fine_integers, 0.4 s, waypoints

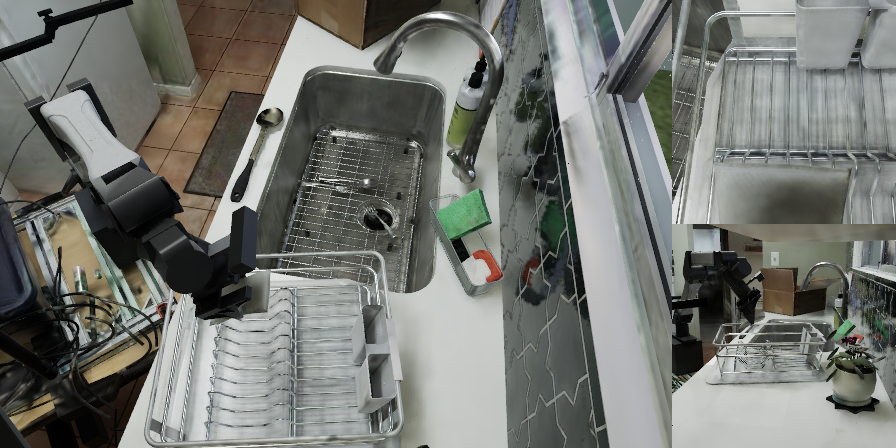R 106 -483 413, 53 -30 -79, -52 -85 -3, 64. Camera 36 -862 1093, 34 48 -81, 82 -57 0
10635,-48338,41347,27312,-7864,9389,6401

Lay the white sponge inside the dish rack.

9093,-51218,34012,28323,-8345,6627,5003
